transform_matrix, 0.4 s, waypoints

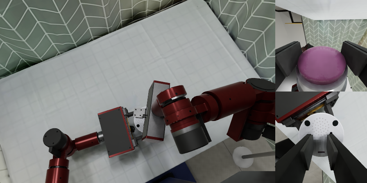R 325 -15 157, 8 8 -99, 81 -59 2, 23. L 331 -9 96, -18 -98 7, 98 -18 0, 70. Camera 210 87 858, 29 -15 -95, -46 -89 0
right matrix: 0.585 0.807 0.085 0.325 0.803 -0.591 0.078 -0.015 0.113 0.022 -0.993 0.157; gripper: 0.023
left matrix: -0.013 0.984 -0.178 0.331 -0.066 -0.178 -0.982 -0.009 -0.998 -0.001 0.067 0.096; gripper: 0.070

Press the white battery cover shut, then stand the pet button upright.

right matrix: 0.586 0.805 0.090 0.332 0.802 -0.592 0.075 -0.009 0.114 0.028 -0.993 0.152; gripper: 0.022
left gripper: 0.030
